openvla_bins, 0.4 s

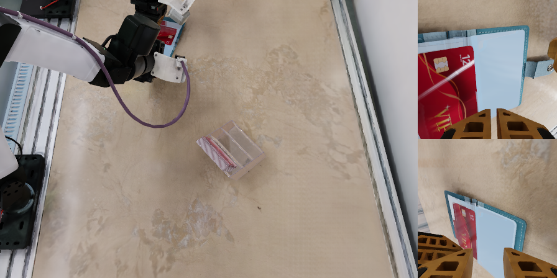R -126 -205 890, 24 -34 91, -23 89 39, 22. L -149 -272 923, -15 77 62, -27 58 -77, 0. Camera 753, 1 -44 -90

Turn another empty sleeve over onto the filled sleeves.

129 127 126 128 130 129 57 127 134 136 130 127 128 0
